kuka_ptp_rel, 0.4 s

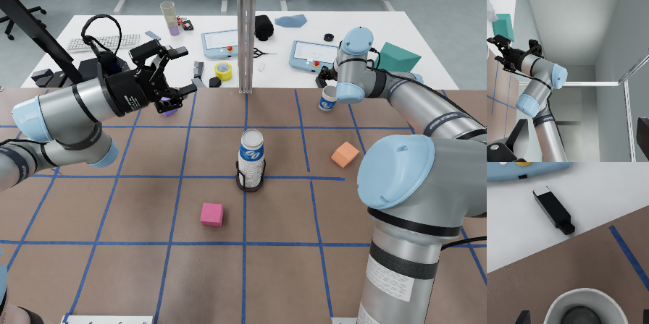R joints 84 -38 57 -139 -99 17, 926 -375 119, 45 -21 -87, -42 -91 1, 87. L joints -77 -110 -108 39 17 -91, 606 116 428, 51 -86 0, 0 0 100, 88. Camera 201 0 734, 49 0 -87, 1 -100 0

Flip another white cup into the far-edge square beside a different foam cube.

R: PTP_REL {A1 -0.01, A2 0.05, A3 0.03, A4 -0.07, A5 0.00, A6 0.00}
R: GRIP(87.3)
